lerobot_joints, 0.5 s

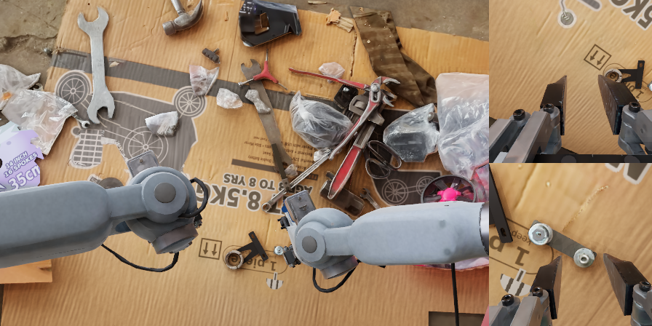R joints -10 66 -92 87 116 -18 44, 242 -67 24, 0 3 -100, 45 -89 -3, 39. L joints 19 -37 59 -119 -139 -12 -74, 248 167 200, 0 3 -100, 50 -87 -3, 28. Camera 126 42 1218, 24 2 -97, 6 -100 0
{"right_j1.pos": -10.4, "right_j2.pos": 66.1, "right_j3.pos": -91.6, "right_j4.pos": 87.2, "right_j5.pos": 116.0, "right_j6.pos": -18.2, "right_j7.pos": 44.5, "right_grip.pos": 38, "left_j1.pos": 19.1, "left_j2.pos": -36.5, "left_j3.pos": 58.7, "left_j4.pos": -118.8, "left_j5.pos": -138.9, "left_j6.pos": -12.3, "left_j7.pos": -74.4, "left_grip.pos": 28}

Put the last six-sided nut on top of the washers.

{"right_j1.pos": -5.3, "right_j2.pos": 60.2, "right_j3.pos": -91.1, "right_j4.pos": 98.1, "right_j5.pos": 118.5, "right_j6.pos": -19.0, "right_j7.pos": 49.3, "right_grip.pos": 39, "left_j1.pos": 19.1, "left_j2.pos": -36.5, "left_j3.pos": 58.7, "left_j4.pos": -118.8, "left_j5.pos": -138.9, "left_j6.pos": -12.3, "left_j7.pos": -74.4, "left_grip.pos": 28}
